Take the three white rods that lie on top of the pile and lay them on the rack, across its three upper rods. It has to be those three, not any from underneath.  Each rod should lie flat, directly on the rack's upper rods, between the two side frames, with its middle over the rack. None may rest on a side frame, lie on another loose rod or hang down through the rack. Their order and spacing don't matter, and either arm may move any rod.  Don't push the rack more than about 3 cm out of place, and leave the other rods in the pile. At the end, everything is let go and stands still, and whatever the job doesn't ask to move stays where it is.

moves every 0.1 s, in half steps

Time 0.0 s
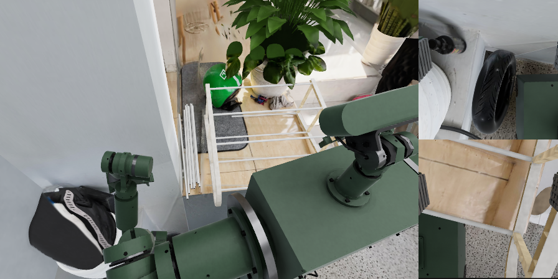C551 R639706407489595529594500535086e663694364 L429706352490595528595501531088e443690297

L552506506500506500460
L601512511500510500460
L613514512500512498460
L615514512500514498462
L617512512498514500482
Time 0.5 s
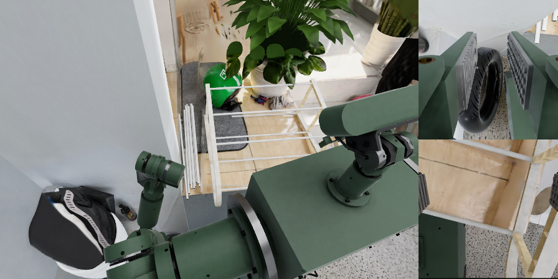C551 R639706407489595529594500535086e663694364 L456709356493595529598500521020e455693300

L613512512498512500495
L613514518502512498500
L611516522502512498500
L583520542506508500500
L560524564514506501500
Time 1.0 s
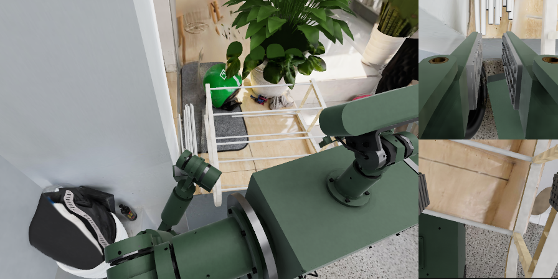C551 R639706407489595529594500535086e663694364 L483713365497594534599499511016e466694301

L530514534508502503500e517506489
L504504502e516502495
hold
hold
hold
L504538522488502497500
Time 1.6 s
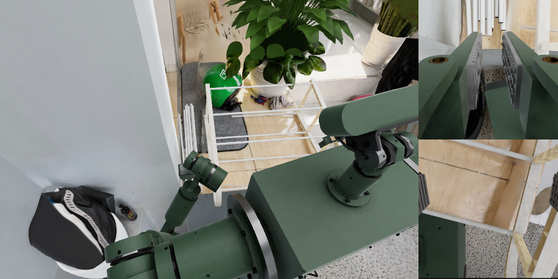C551 R639706407489595529594500535086e663694364 L486717368496594534599500511016e468694301

L507574543476500496500
L505578544474498498500
L507578547474500498500
L505560536480500499500
L502542526486500499500
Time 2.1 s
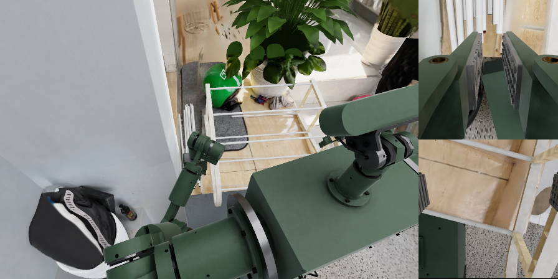C551 R639706407489595529594500535086e663694364 L487736379498599513599500511016e470689309

L502538524488500497500
L502538524488500499500
L502554524486500499500
L504568526484500499500
L501538516492500499500
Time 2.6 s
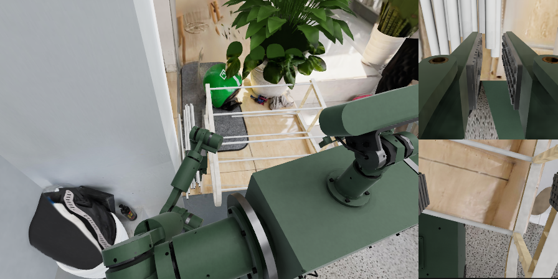C551 R639706407489595529594500535086e663694364 L488750386500600500599500511016e471683316

L500504504
hold
hold
hold
L500514500
L500528498
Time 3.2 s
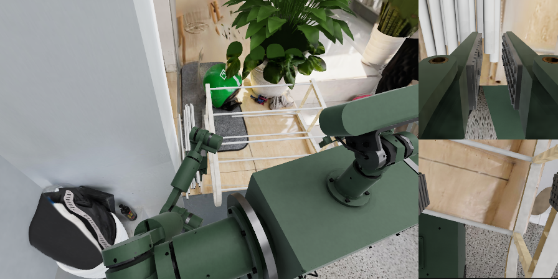C551 R639706407489595529594500535086e663694364 L489752386500600501599500511016e471683316

L500530498
L500528498
L498520498
L498514500
L500506500500500500484
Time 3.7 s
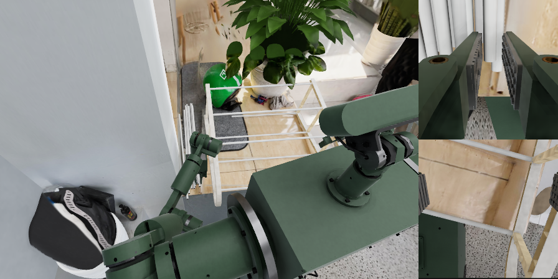C551 R639706407489595529594500535086e663694364 L488758386500600500599500511016e470684315

L500502500500500500484
L500500500500500500489
L500500500500500500490
L500500500500500500490
L500486500500500500493
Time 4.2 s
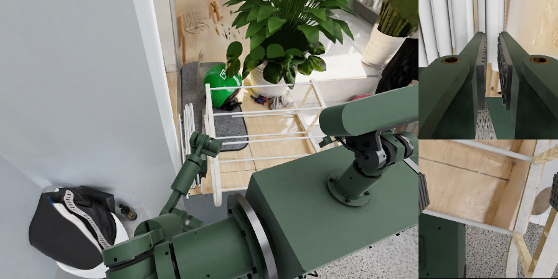C551 R639706407489595529594500535086e663694364 L488758386500600500599500511008e470684315

L500472500500500500493
L500460502500500500493
L500452502
L500472502
L502494502
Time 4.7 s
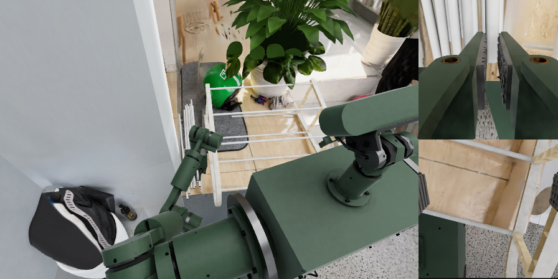C551 R639706407489595529594500535086e663694364 L488749386500600500599500510008e471683317

hold
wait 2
L500482500
L500466500504500500493
L500448502508500501493
L500436500508500501493
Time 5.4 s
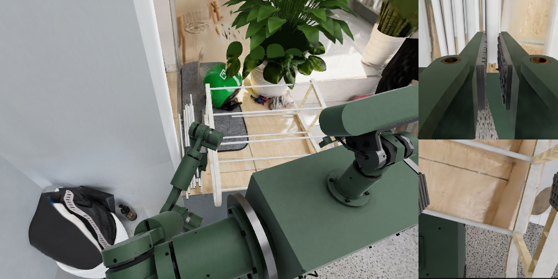C551 R639706407489595529594500535086e663694364 L488740386500600504599500511008e471682317

L500414502510500501493
L502396502514500501493
L502390502516500501493
L502388502514500501493
L530398494512500497493
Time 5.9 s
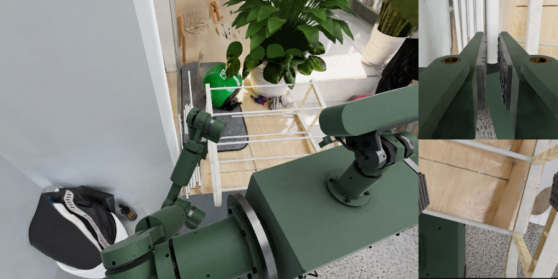C551 R639706407489595529594500535086e663694364 L490712385499599515599499511008e474679321

L557414486513502491493
L584456474509504485493
L605498467505506482493
L609514464503506480493e528524470
L609516464501504480493e520524471
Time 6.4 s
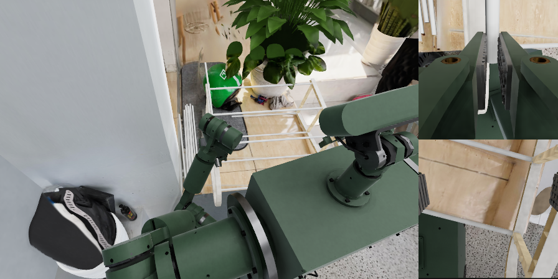C551 R639706407489595529594500535086e663694364 L515705378515596522598483507008e485680317

L607516464501506482493
L607516464501506480493
L597522485499504482493
L590526508501504484493
L547526545501502490493e483494513
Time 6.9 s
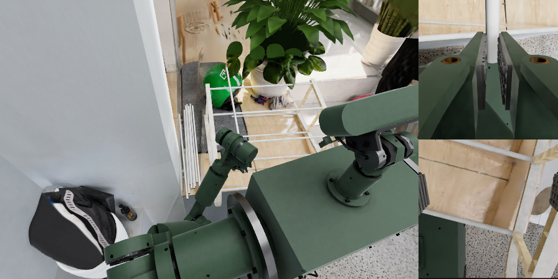C551 R639706407489595529594500535086e663694364 L541711376532592522594467502008e491684310

L505526575e465478540
L492522558
L494524528
L497514512500502500521
L500504502500502500521e490498505
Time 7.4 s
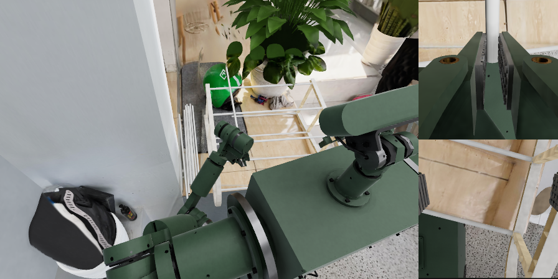C551 R639706407489595529594500535086e663694364 L541716386533592522594466501016e486682315

L500500500500500500518
L498500500500500502505
hold
hold
hold
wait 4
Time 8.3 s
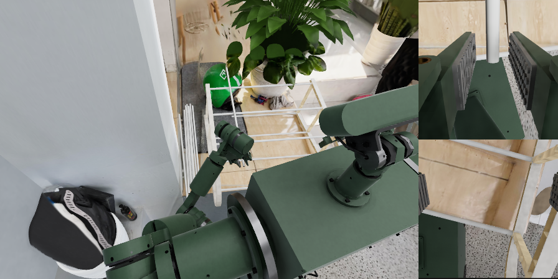C551 R639706407489595529594500535086e663694364 L541716386532592522594467501026e485681316

L484462495500498500491
L471424488500498502491
L437452481497498510494
L402490475493498518500e453492519
L392506474491496517500e443498516
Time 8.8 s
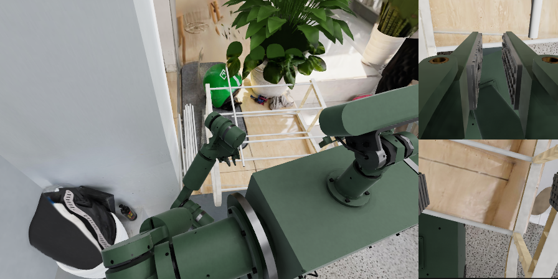C551 R639706407489595529594500535086e663694364 L527706381525595519597474504016e481678320

L389510476493496520500
L390512474493496520500
L390512474491496519500
L392526474491496519500
L399538479493496518500
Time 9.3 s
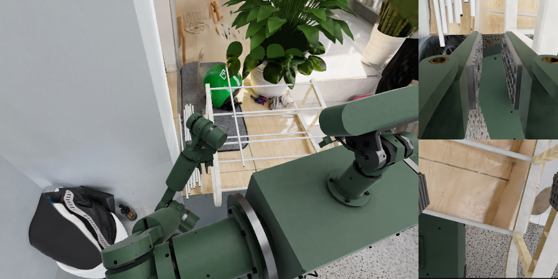C551 R639706407489595529594500535086e663694364 L496711374506599511599493509016e468680320

L425572487495498512500
L454598497497500508500
L474610498
L490614503
L494610504
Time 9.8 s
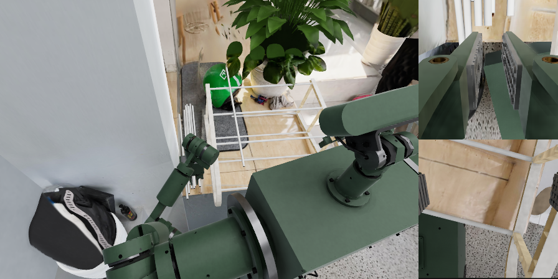C551 R639706407489595529594500535086e663694364 L485739374499600510599500510016e457689308

L492602501
L496554500
L498510496
hold
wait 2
L500514494
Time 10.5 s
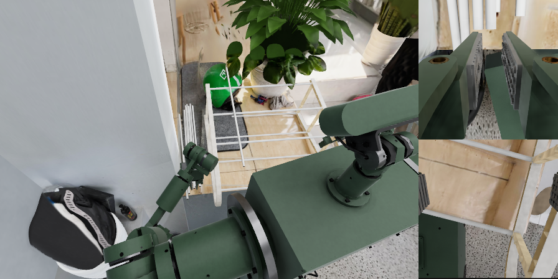C551 R639706407489595529594500535086e663694364 L484749374499600509599500510016e456691304

L501528490
L501530488
L501530490
L500528496
L498526500
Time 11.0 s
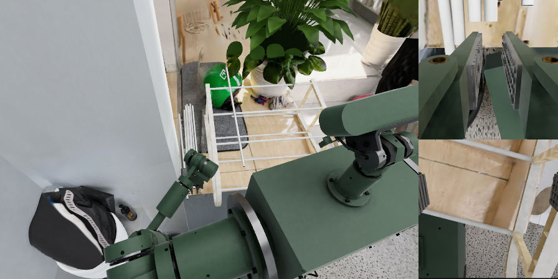C551 R639706407489595529594500535086e663694364 L484756372499600509599500510016e455693300

L497514512
L496504522
L498500528
L498498528
L499498516500500500485
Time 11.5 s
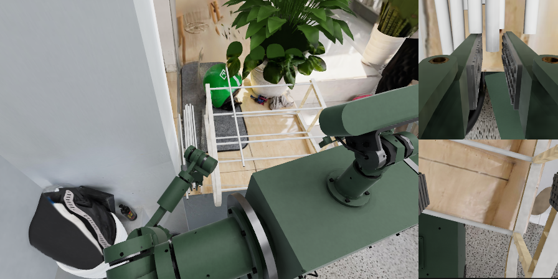C551 R639706407489595529594500535086e663694364 L483758378499600509599500510013e456691304

L500500504500500500485
L500500500500500500490
L500500500500500500490
L500500500500500500490
L500486498
L500472498
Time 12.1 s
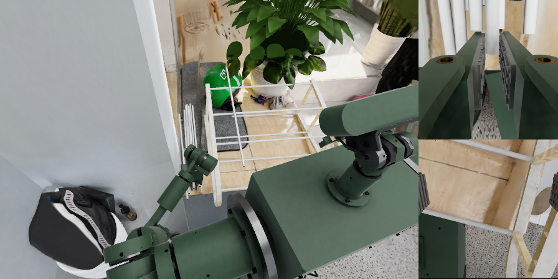C551 R639706407489595529594500535086e663694364 L483756378499600509599501510011e456691305

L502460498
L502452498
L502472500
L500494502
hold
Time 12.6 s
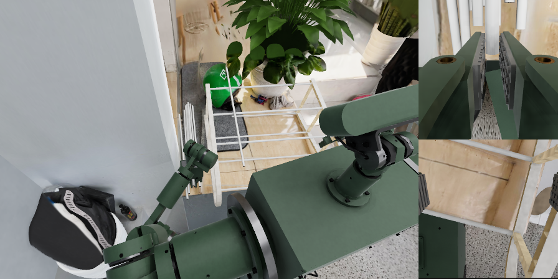C551 R639706407489595529594500535086e663694364 L483749377499600509599500510011e456690306

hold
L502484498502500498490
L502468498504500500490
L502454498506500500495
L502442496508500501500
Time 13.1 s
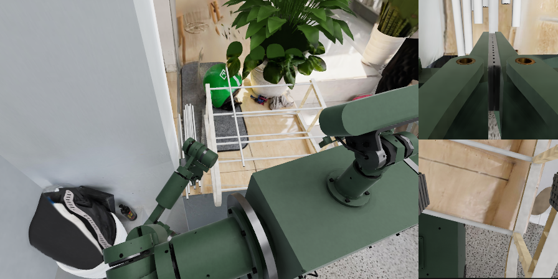C551 R639706407489595529594500535086e663694364 L484743377499599511599500510000e456690307

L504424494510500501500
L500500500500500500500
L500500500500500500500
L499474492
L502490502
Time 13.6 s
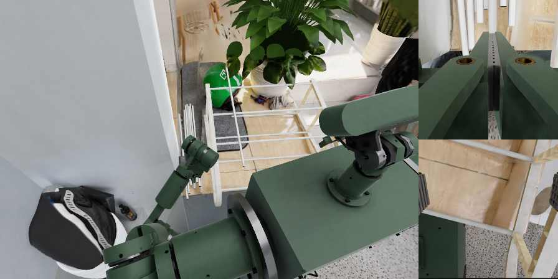C551 R639706407489595529594500535086e663694364 L484735376498599515599500510000e456689307

hold
hold
L502534500494500500517
L502568500490500499517
L500568500492500499516
L500562500494498500500
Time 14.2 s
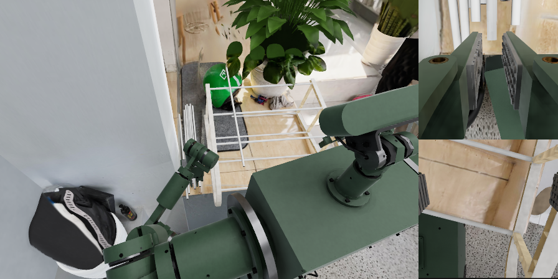C551 R639706407489595529594500535086e663694364 L484747376499600510599500511016e456690306

L500534500
L500506498
hold
hold
L500512502
L500524504
